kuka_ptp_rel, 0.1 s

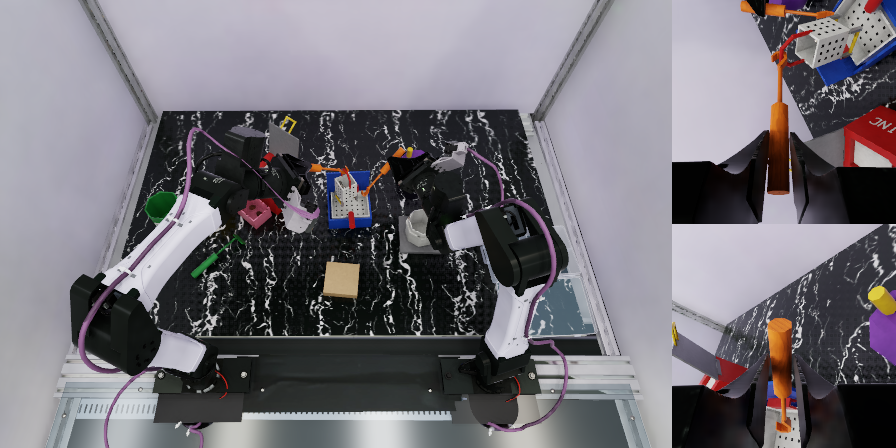R joints 17 110 44 66 -2 48, 474 -123 143, 94 33 -1, 22 -64 -73, 16. L joints -24 81 71 -30 29 108, 363 84 253, 42 -72 -55, -32 44 -84, 16. Camera -176 11 952, 51 1 -86, 0 -100 -1

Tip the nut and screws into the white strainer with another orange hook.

R: PTP_REL {A1 1.19, A2 -0.69, A3 -0.73, A4 -0.16, A5 1.18, A6 0.06}
R: GRIP(0.0)
L: GRIP(0.0)
